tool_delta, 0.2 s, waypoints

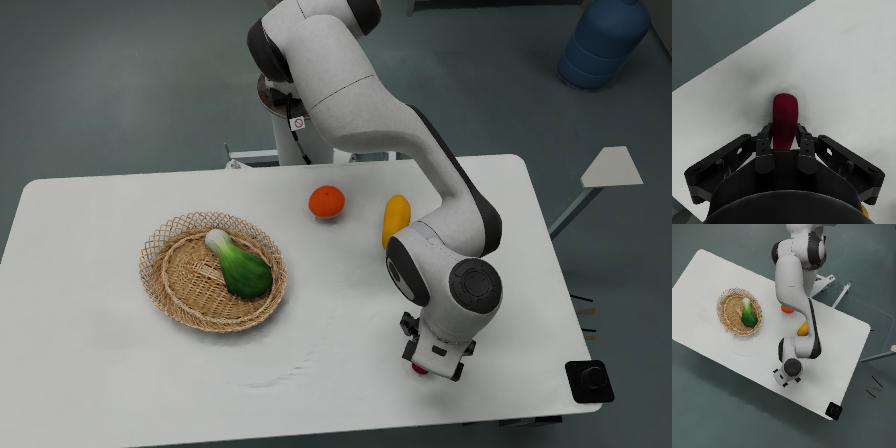R 184 857 203, 2 100 1, -91 1 41, 35. Camera 887, 1 88 47, 100 -1 0

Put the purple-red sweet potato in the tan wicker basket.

R501500476499501500465
